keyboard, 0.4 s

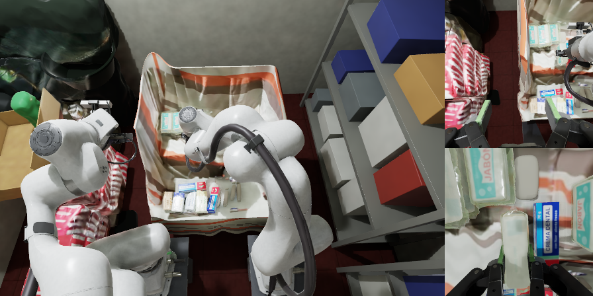R -133 1078 624, 0 97 24, 100 -1 3, 34. L -367 717 420, -2 86 51, 100 0 4, 83. Camera 1125, 0 88 47, 100 0 0

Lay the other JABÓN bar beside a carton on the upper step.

R> f4 x34 L> d1 s1 x1
